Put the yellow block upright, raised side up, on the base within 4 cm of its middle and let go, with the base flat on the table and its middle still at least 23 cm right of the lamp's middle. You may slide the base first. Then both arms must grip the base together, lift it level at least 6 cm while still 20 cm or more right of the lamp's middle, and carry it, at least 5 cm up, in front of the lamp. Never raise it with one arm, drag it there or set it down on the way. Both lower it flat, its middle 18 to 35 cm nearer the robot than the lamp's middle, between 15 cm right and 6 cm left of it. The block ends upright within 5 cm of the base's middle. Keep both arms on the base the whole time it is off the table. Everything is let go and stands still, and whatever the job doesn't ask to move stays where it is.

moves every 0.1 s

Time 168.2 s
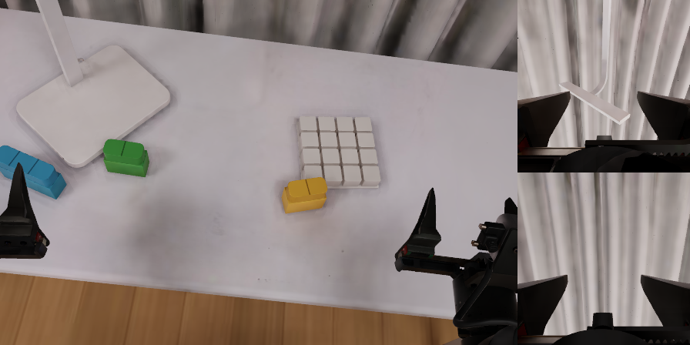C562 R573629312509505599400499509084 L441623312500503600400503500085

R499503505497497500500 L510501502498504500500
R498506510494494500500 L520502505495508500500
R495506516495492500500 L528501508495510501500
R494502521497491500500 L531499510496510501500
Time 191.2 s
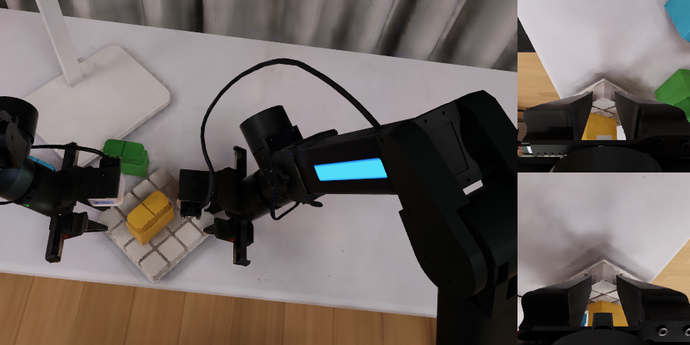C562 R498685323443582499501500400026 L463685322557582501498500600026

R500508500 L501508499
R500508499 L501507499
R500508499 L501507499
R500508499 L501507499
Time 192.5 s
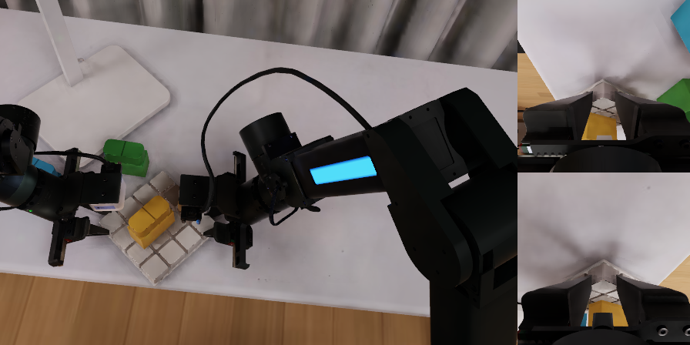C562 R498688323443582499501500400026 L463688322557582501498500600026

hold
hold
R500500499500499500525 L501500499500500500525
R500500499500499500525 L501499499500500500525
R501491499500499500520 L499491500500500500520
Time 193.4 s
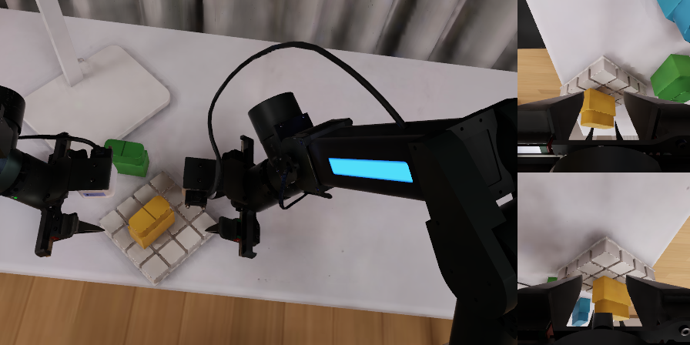C562 R500676324443582500500500400049 L462676322558581502499499600049

R506472497 L493472498
R503487496 L495486498
R501493497 L496494500
R499497497 L497498501
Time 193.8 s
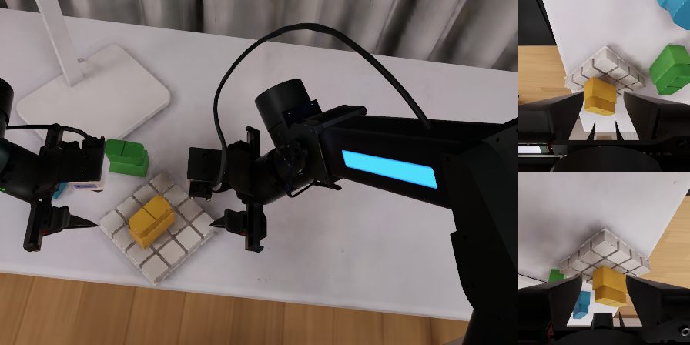C562 R502672324443582499500499400049 L461671321559581501499500600049

R499497498 L497498502
R499497498 L497498502
R498496498 L497498502
R499497498 L498499501
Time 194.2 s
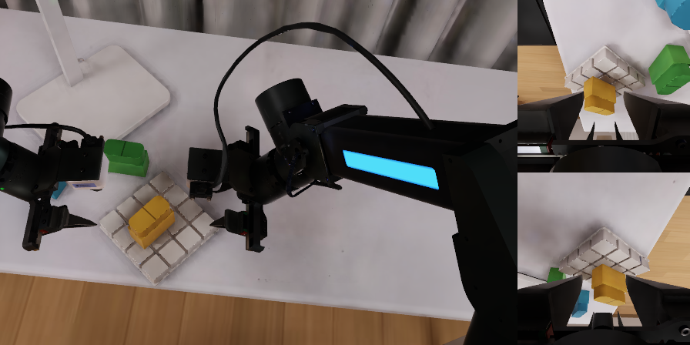C562 R501671323443582499501499400049 L461671322559581501499500600049

L498500501
hold
hold
hold
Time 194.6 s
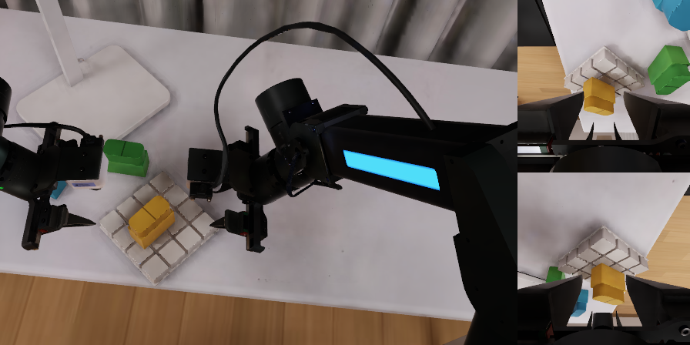C562 R501671323443582499502500400049 L461671322558581501498500600049

hold
hold
hold
hold
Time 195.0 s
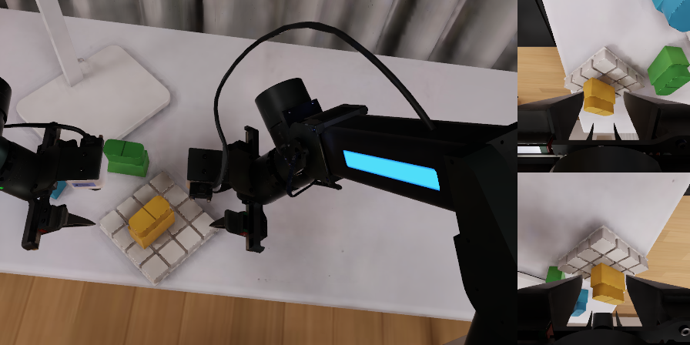C562 R501671323443582499502500400049 L461671322558582501498500600049

hold
hold
hold
hold
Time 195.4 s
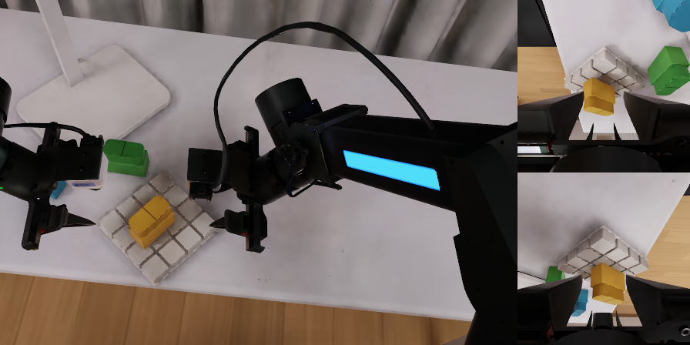C562 R501671323443582499502500400049 L461671322558582501498500600049

hold
hold
hold
hold
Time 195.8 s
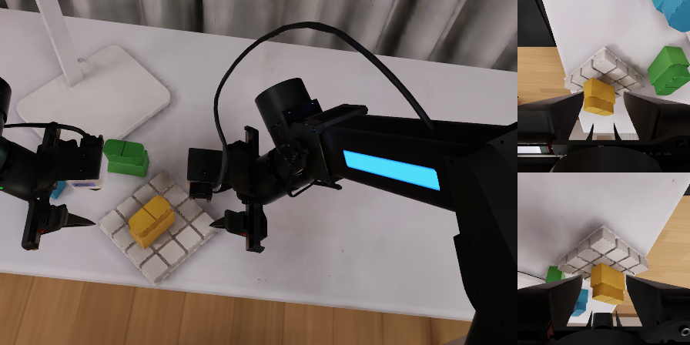C562 R501671323443582499502500400049 L461671322558582501498500600049

done
